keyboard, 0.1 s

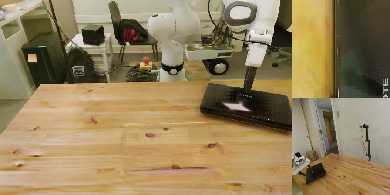R 374 460 708, -16 90 -40, -34 -43 -84, 80. Camera 500, -2 57 82, 100 3 0

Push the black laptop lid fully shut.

> a1 s2
